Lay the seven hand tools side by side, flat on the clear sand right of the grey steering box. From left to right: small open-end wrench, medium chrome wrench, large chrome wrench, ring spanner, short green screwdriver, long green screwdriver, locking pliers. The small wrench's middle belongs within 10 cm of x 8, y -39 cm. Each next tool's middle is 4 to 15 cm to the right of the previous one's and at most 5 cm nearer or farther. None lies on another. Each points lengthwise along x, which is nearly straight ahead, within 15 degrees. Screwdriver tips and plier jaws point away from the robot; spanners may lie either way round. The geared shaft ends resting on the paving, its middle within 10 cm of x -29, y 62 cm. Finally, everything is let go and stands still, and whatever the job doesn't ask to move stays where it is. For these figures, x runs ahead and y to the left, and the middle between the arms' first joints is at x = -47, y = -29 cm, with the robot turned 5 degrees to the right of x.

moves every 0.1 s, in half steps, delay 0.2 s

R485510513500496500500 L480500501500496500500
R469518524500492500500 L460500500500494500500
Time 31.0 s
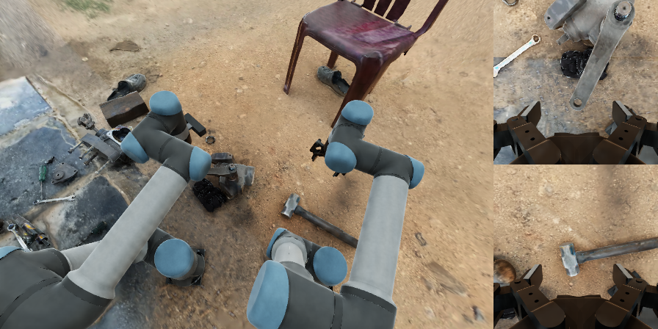C560 R574698356499600499572500430085 L448697362502600500569499428085

R436524547500482500500 L422500498500486500500
R417520560500476500500 L400500495500482500500
R388514580498464500500 L367502491500470500500
R374508586498458500500 L353502487500464500500
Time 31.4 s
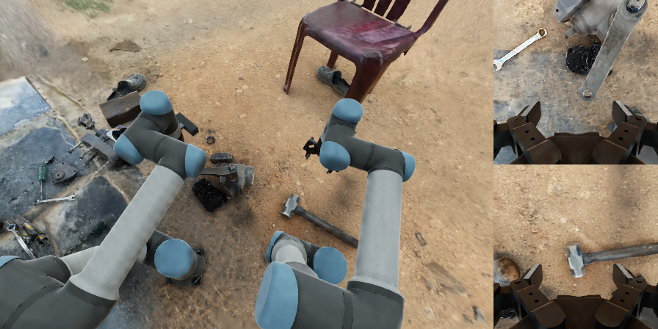C560 R567700361499600500576501435085 L440697362502600500573499432085

R362504589498450500493 L343502480500458500500
R362504585500448500493 L343504476498456500500
R360502581500442500490 L344506468498452500500
R358502579500438500500 L346508464498448500500
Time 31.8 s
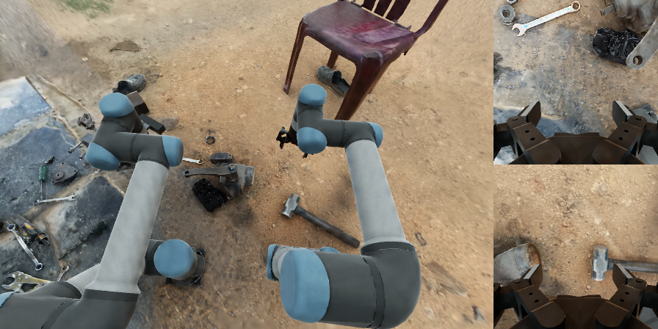C560 R545701377499600499591500458082 L413697360501600501586499450085

R354502575500434500494 L350512453500446500500
R353504571500434500500 L351514449500446500500
R351504565500432500494 L353516439500444500500
R349504562500432498500 L355518435498442500500
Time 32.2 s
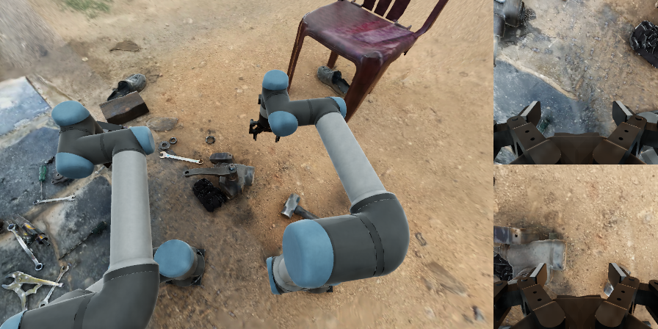C560 R519701391499600500600501496073 L386698353501600501598499480085

R347504556500430498493 L360522427498440500500
R344506552498430498500 L364524423498440500500
R344516544498430500483 L370524412500440500500
R344528538498432500487 L373526408500442500500
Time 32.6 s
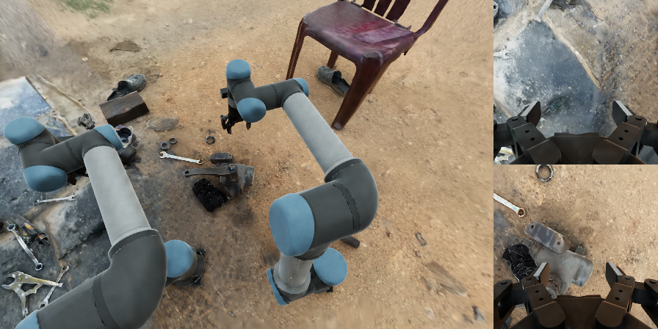C560 R488701404500600500590500543065 L357702339501600501598499521085

R347546528500436500488 L379530400498442500500
R349556526500438498500 L385534398498444500500
R355576517498442498500 L390538389498446500500
R358584513498442498500 L394540387500448500500
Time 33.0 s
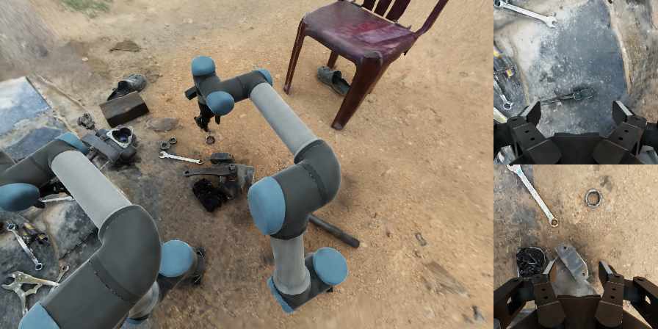C560 R463705410500600500569500573052 L337706324500600501586499550085

R368602505498448500500 L402546381500450500500
R376612502500452500500 L406550379500452500500
R392628497500460500500 L414556376498458500500
R402638495500464498500 L418558376498462498500
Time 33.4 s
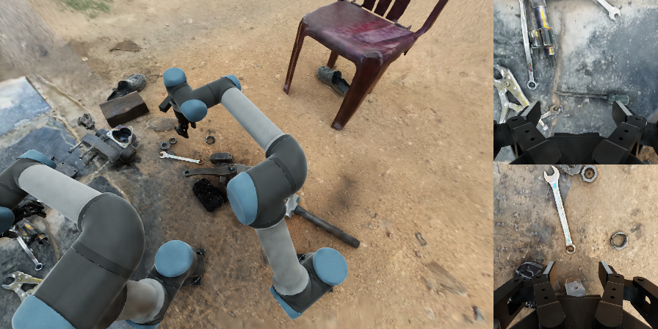C560 R438720412500600500540500592052 L318713304500600501566500575085

R426640494498478498500 L428568375500468498500
R442638495498490498500 L432576377500472498500
R466620496 L445584391500484500500
R478606497 L453588404500492500500
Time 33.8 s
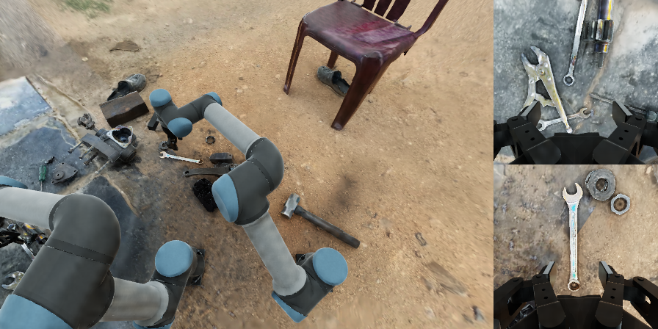C560 R421746412500600500521500598052 L302725279500600500545500589085

R492578496 L469584431
R496564496 L479582449
R500536494 L491566474
R502522496 L499554484
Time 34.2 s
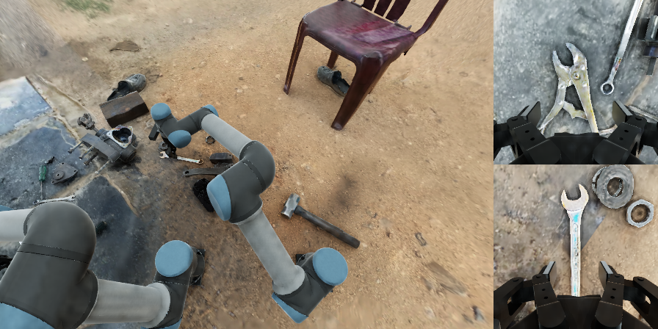C560 R418759412500600500521500598052 L295738266499600500542500591085

R504512494 L504532494
R502510496 L506518496
R502510496 L504508498
R502508496 L504508498
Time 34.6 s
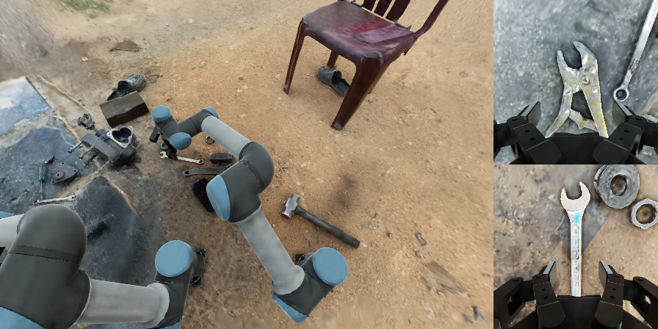C560 R418762412500600500521500598052 L294745264499600500542500591085

R502506496 L504506498
R502504498 L504504498
hold
hold
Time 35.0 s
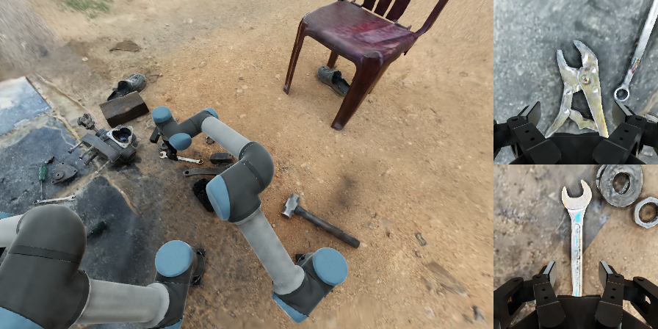C560 R418763411500600500521500598052 L294746264500600500542500591085

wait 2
R502508498
R506516498
R506524498
R502526500
R500522502
R500518502
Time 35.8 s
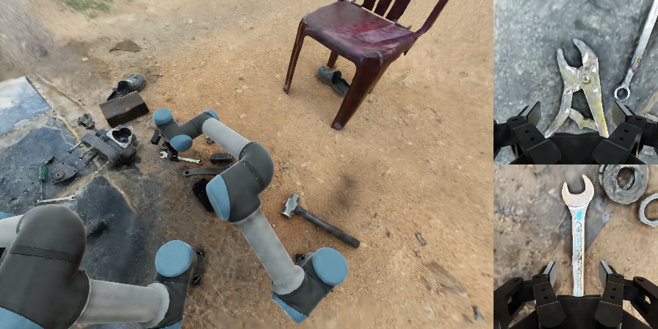C560 R418766411500600500521500598052 L295746263500600500542500591085

R500510502
R500506502
R500504502
R500502502
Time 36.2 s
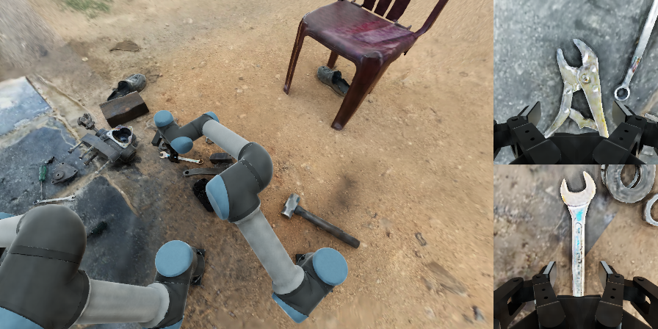C560 R418769411501600500521500598052 L295746263500600500542500591085

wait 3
R502502500
R502504500
R502504500
R500504502
R500504500
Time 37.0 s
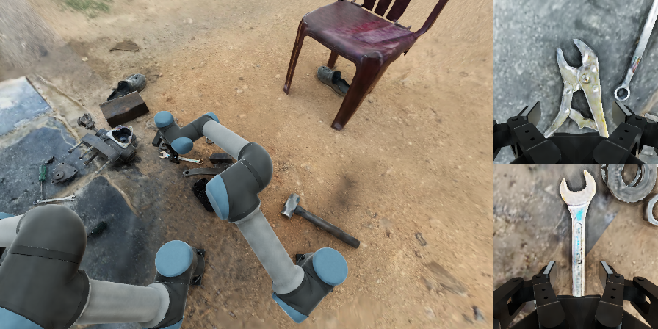C560 R418769411500600500521500598052 L295746263500600500542500591085

R500506500
R500504502
R500504502
R500504500
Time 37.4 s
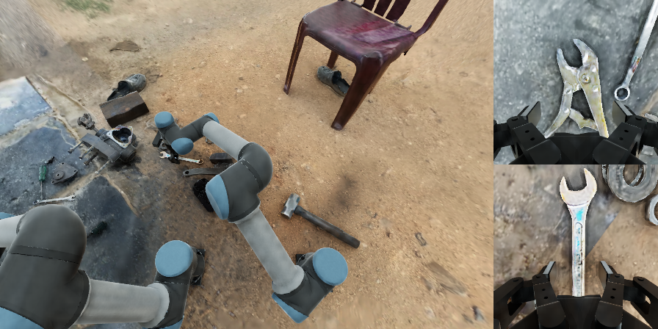C560 R418770411500600500521500598052 L295746263500600500542500591085

hold
R500504500
hold
R500504500
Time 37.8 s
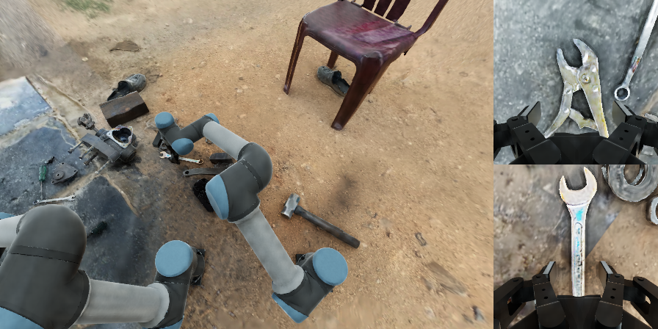C560 R418771411500600500521500598052 L295746263500600500542500591085

R500500500
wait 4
R500494500 L502520502
R500490500 L504540502
R500490500 L504554502
R498490502 L500554502
R498490502500500500491 L498548502
R498490502502500500491 L498540502
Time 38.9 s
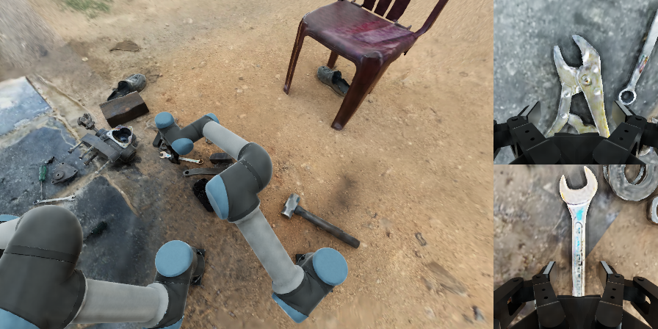C560 R419771411501600499521500598052 L295753263500600500542500591085

R498494500502500500484 L498526502
R498494500502500502492 L498516502
R498494500500500502486 L498508502
R498496498500500500493
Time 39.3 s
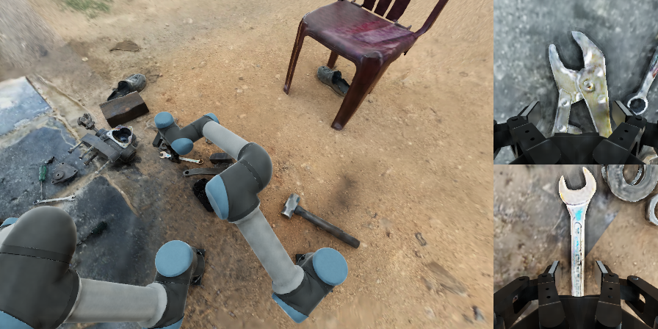C560 R419771411501600500521500598040 L295760263500600500542500591085

R498496500500500500487
R498496498500500500494
R498498500500500500488 L498500502498502500490
R500498500500500500494 L498500502498502500490
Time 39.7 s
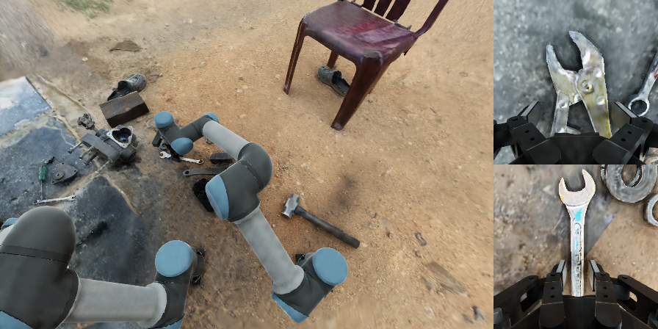C560 R418770411500600500521500598026 L295760264500600500542500591085

R500498500500500500477 L498500500500502500484
R500500500500500500483 L498500500500500500493
R500500500500500500483 L498498500500500500460
R498500500500500500483 L498496500500500500460
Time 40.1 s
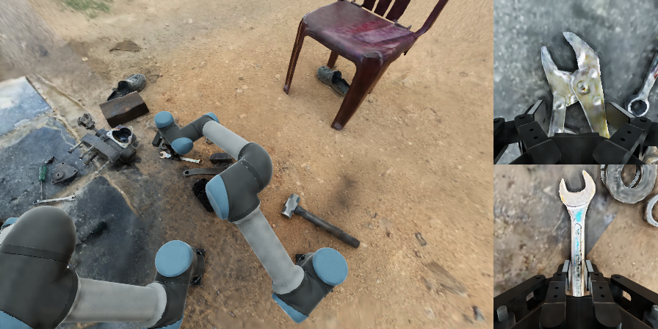C560 R418770411500600500521500598017 L295760264500600500543500590072

R498496500 L498496500500500500460
R498488500 L500496502500500500460
R500472500 L502490498500500500461
R500452500 L502486502502500500474
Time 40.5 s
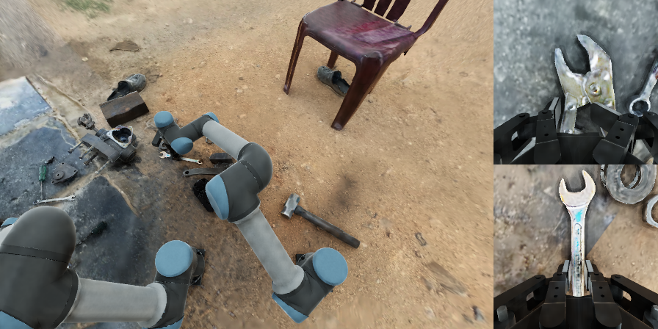C560 R418770411500600500521500598017 L295760263500600499542501591032

R498434502 L502466502502500500488
R498426502 L498450502
R496436504 L498434502
R498448502 L498428502
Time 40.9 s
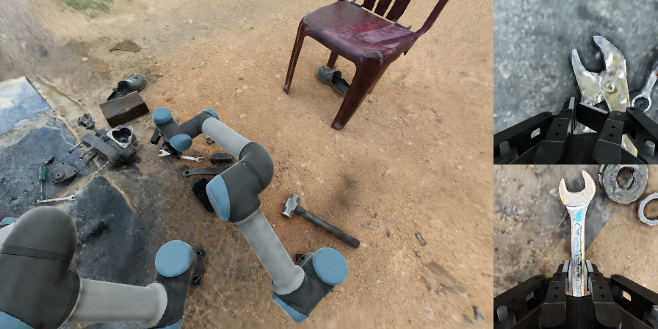C560 R418762411501600499521501598017 L295756262500600500542500591002

R496468504 L498436502
R498478502 L498450502
R496486504 L496472502
R498490502 L496482502
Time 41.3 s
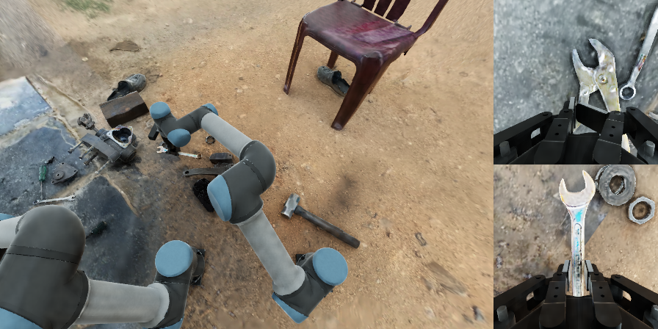C560 R418756411501600499521500598017 L295747262501600500542500591002

R498490502 L496490502
R498492500 L498490502
R498494500 L498490502
R500494500 L498494502
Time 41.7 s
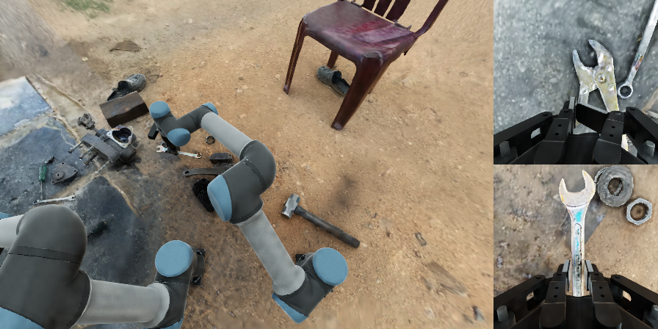C560 R418756411501600500521500598017 L295745262500600500542500591002

R500496502
hold
hold
hold
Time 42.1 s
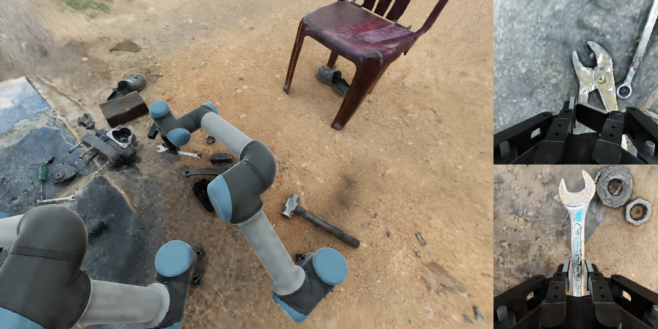C560 R418755411500600500521500598017 L295744263500600500542500591002

hold
L497488514500504500514
L495476526500508500505
L489472561500520500520
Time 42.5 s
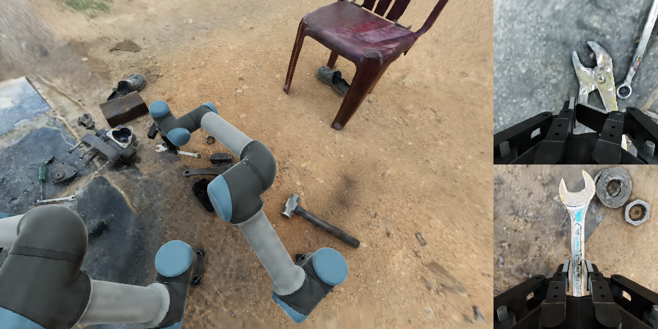C560 R418755411500600500521500598017 L295744263500600500542500591002

L484478585500528500508
L481496607500534500531
L481512609500534500520
L484534591500526498517
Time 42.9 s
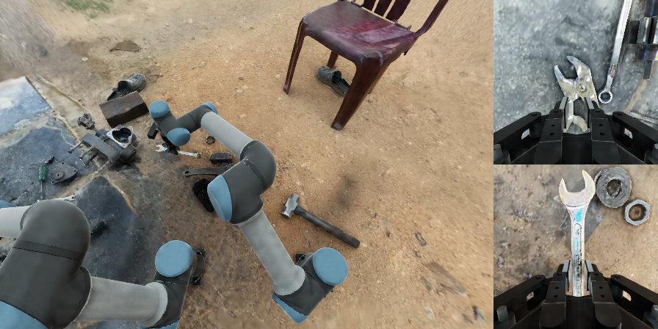C560 R418755411500600500521500598017 L292740274500600500554500584022

L486544573500516498506
L492548540
L495544524
L500530506
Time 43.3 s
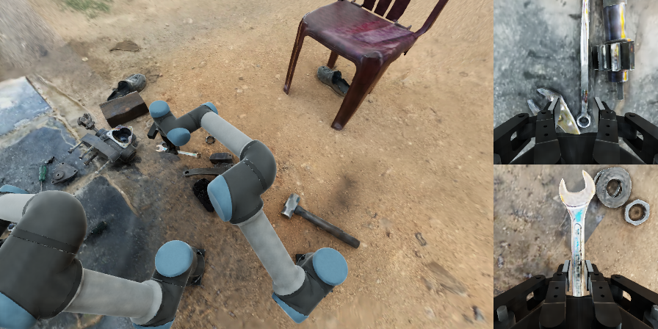C560 R418755411500600500521500598017 L290744289500600500565500576040

L502518504
L504508500
L504508500
L502506500
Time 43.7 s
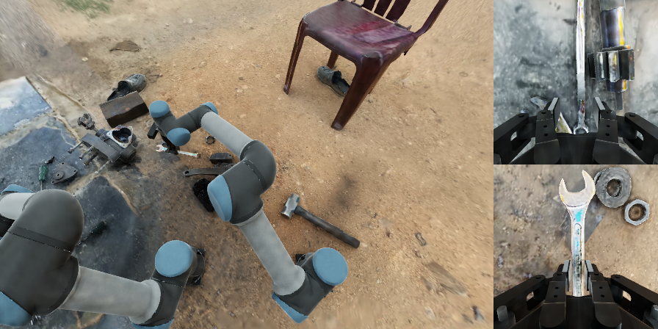C560 R418755411500600500521500598017 L289748291500600500566500575040

L502504500
hold
hold
hold
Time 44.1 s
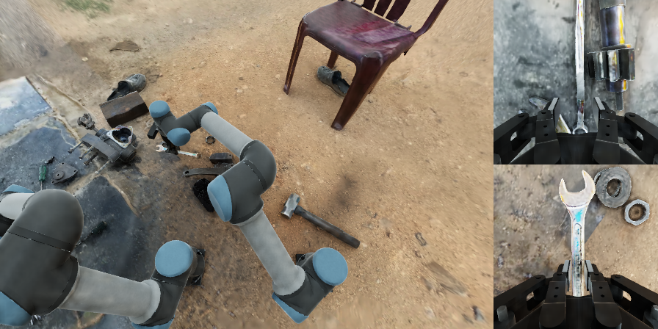C560 R418755411500600500521500598017 L289748291500600500566500575040

hold
L498512502
L496522506
L496530506
L498532504
L500528500
L500524500
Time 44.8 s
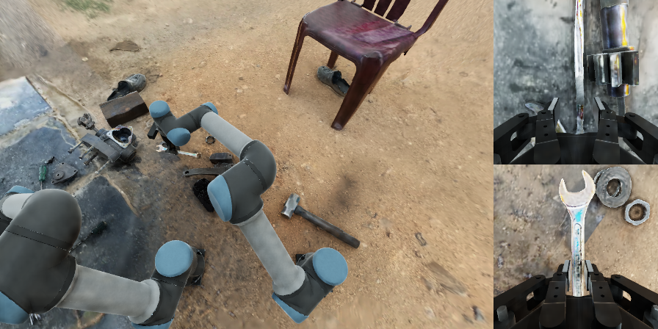C560 R418755411500600500521500598017 L289752292500600500566500576040

L500514500
L500508500
hold
hold
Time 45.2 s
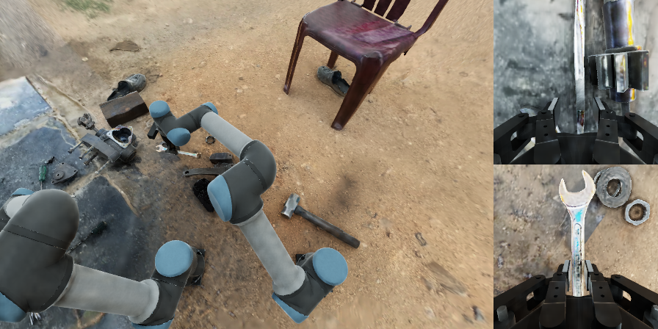C560 R418755411500600500521500598017 L289756292500600500566500576040

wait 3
L500502500
L500504500
hold
hold
L500502500
hold
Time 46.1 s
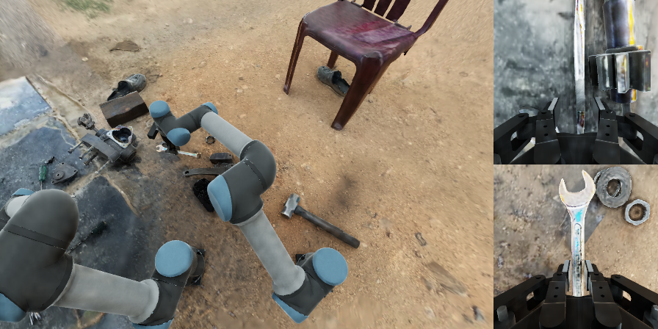C560 R418755411500600500521500598017 L289757292500600500566500576040

L500504500
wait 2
L500502500
L500504500
L500504500
hold
L500502500
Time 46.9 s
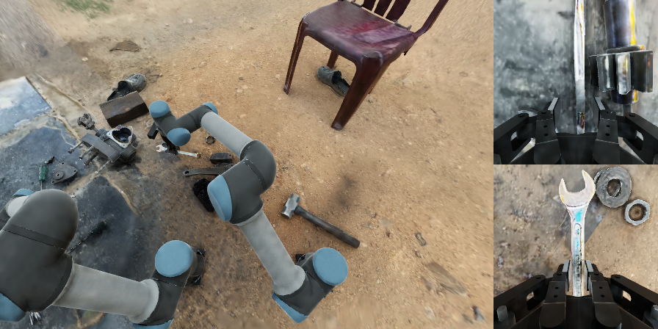C560 R418755411500600500521500598017 L289758292500600500566500576040

L500504500
hold
hold
L500502500
hold
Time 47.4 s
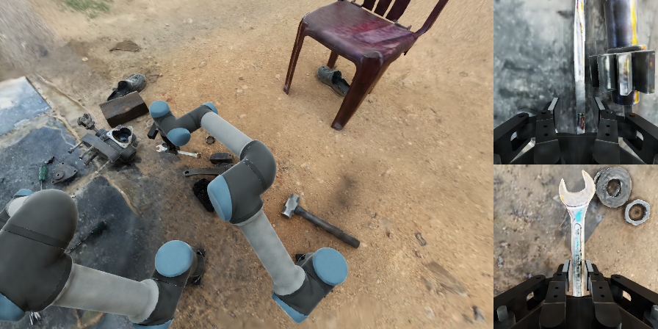C560 R418755411500600500521500598017 L289758292500600500566500576040

L500504500
hold
L500504500
hold
L500504500
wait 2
L500502500
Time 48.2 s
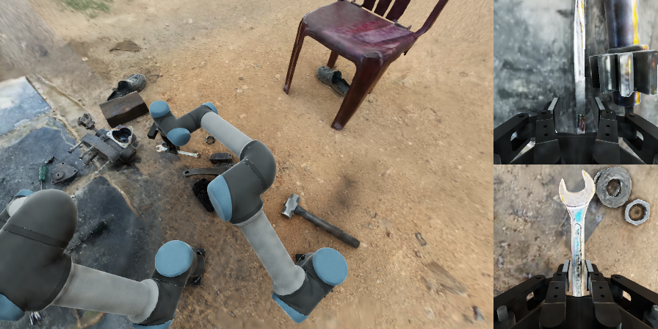C560 R418755411500600500521500598017 L289759292500600500566500576040

L500504500
L500504500
hold
L500502500
hold
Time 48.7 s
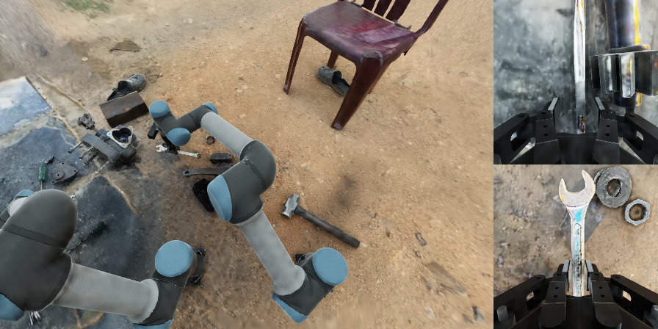C560 R418755411500600500521500598017 L289760292500600500566500576040

L500504500
hold
L500504500
hold
L500504500
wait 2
L500502500
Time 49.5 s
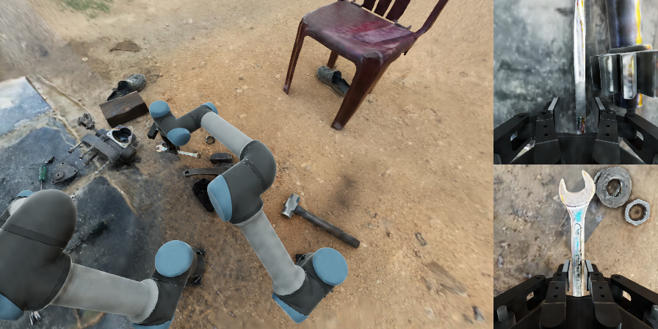C560 R418755411500600500521500598017 L289760292500600500566500576040

L500504500
L500504500
hold
L500502500
hold
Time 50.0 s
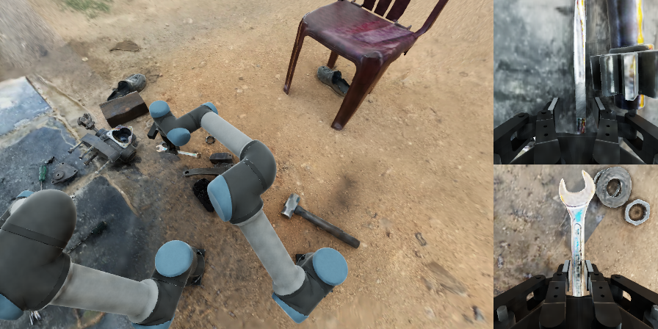C560 R418755411500600500521500598017 L289761292500600500566500576040

L500504500
L500500500
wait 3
L500494500
L500486500
L500488500
L498490500
L498492502500500502491
L498494502500500502491
L498494500500500502485
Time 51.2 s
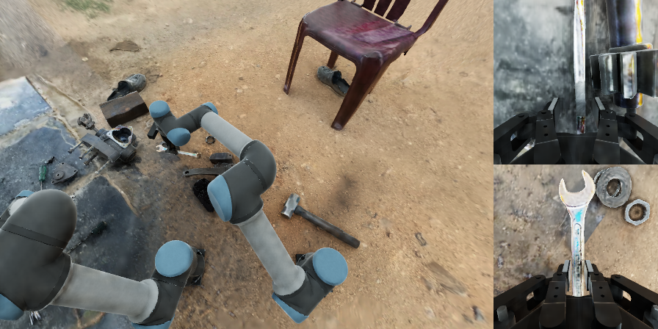C560 R418755411500600500521500598017 L289760292501600500566500575040

L496494500500500500494
L498494500500500500488
L498496500500500500494
L500498500500500500488
